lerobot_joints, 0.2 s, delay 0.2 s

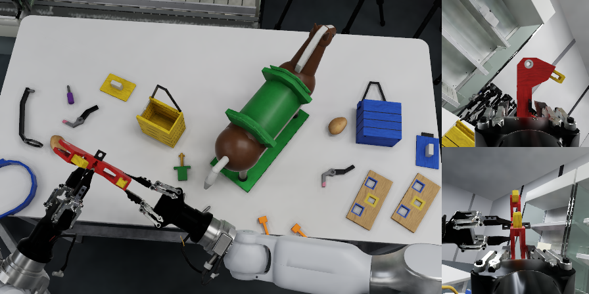R joints 1 51 -73 111 34 29 29, 419 161 237, 42 86 29, 84 -49 24, 24. L joints 93 -63 -54 -127 -82 19 25, 429 230 269, 83 -49 24, -51 -54 66, 44. Camera 184 -41 1081, 35 1 -94, 4 -100 0
{"right_j1.pos": 0.6, "right_j2.pos": 50.9, "right_j3.pos": -72.6, "right_j4.pos": 111.0, "right_j5.pos": 34.1, "right_j6.pos": 28.5, "right_j7.pos": 28.7, "right_grip.pos": 27, "left_j1.pos": 93.0, "left_j2.pos": -62.9, "left_j3.pos": -53.5, "left_j4.pos": -126.6, "left_j5.pos": -82.0, "left_j6.pos": 19.3, "left_j7.pos": 25.1, "left_grip.pos": 50}

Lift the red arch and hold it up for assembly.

{"right_j1.pos": 0.6, "right_j2.pos": 50.9, "right_j3.pos": -72.6, "right_j4.pos": 111.0, "right_j5.pos": 34.1, "right_j6.pos": 28.5, "right_j7.pos": 28.7, "right_grip.pos": 0, "left_j1.pos": 90.2, "left_j2.pos": -62.4, "left_j3.pos": -51.5, "left_j4.pos": -126.6, "left_j5.pos": -81.8, "left_j6.pos": 19.4, "left_j7.pos": 22.9, "left_grip.pos": 49}
